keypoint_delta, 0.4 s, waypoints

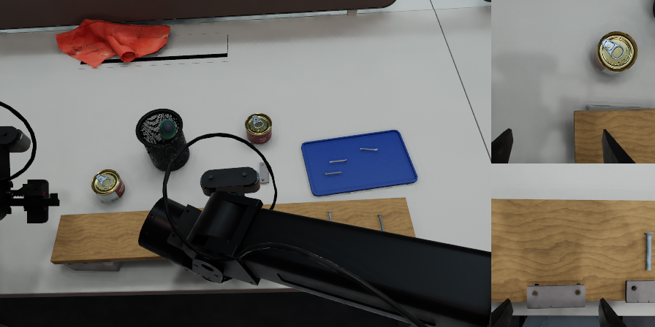R -56 596 228, 0 91 42, 100 -2 3, 58. L -375 550 290, 1 86 50, 100 1 -3, 57. Camera 691, -6 85 53, 100 7 0

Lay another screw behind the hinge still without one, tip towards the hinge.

R507481512512500505501505487 L500500501504501498495501498
